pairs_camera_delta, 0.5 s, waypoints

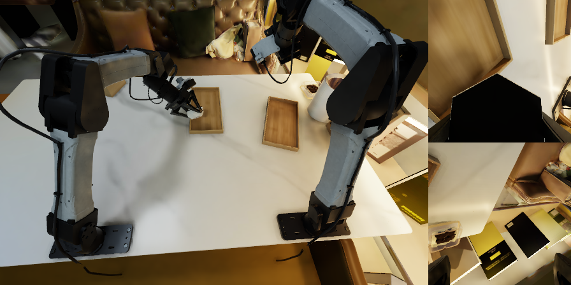R 228 -324 617, 17 -9 98, -45 -89 0, 79. L -75 -112 647, 70 52 48, 65 -19 -74, 61. Camera 559, 2 -58 -82

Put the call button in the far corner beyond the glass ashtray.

R: position x=-84 y=+7 z=-13 rotation rx=+7.3 ry=-18.7 rz=-2.4 grip=+2 | L: position x=-7 y=+11 z=-58 rotation rx=-15.3 ry=-0.8 rz=-8.6 grip=-14
